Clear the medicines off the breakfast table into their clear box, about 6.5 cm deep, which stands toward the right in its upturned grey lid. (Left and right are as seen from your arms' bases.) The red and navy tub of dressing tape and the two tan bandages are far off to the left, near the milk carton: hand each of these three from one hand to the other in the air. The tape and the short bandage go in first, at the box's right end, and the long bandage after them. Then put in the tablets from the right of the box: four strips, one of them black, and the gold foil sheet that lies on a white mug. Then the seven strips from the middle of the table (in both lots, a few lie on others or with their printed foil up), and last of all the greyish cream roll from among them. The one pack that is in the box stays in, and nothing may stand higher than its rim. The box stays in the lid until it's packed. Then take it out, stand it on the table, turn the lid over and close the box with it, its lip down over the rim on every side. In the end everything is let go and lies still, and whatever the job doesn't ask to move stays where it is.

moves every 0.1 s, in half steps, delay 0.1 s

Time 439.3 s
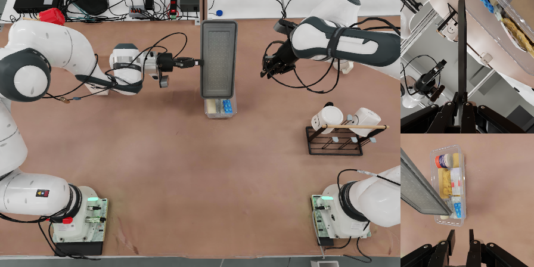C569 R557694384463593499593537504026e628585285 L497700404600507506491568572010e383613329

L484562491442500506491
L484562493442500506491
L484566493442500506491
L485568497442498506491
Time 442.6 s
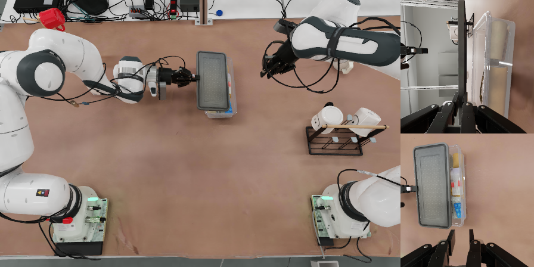C569 R557695384463593499593537503026e628585285 L493728403599516503484599499010e383626338

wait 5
L515502495501498504490
L529504492503498505490
L544510493502498508490
L553516497502496508490
L552518504501496506490
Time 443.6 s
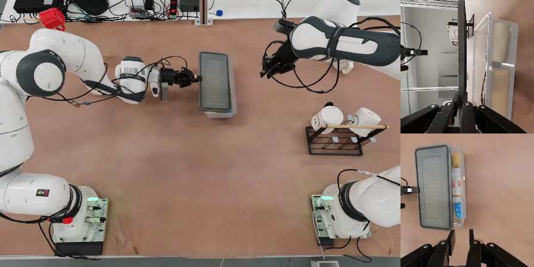C569 R557695384463593499593537503026e628585285 L496727401599517502483599499010e383626338

L549518512501494504490
L537522519500492502490
L527526521500492502490
L517528521500492502490
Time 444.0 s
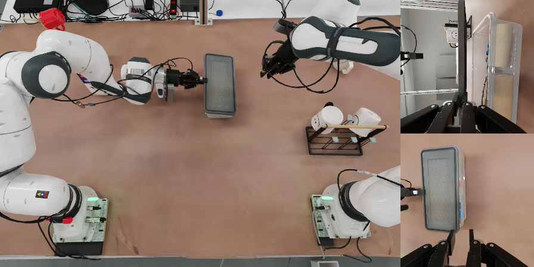C569 R557695384463593499593537503026e628585285 L501728400598519501481598500010e386627338

L512528520500492500490
L510528520500492500490
L510526518502494502490
L510526518502494502490
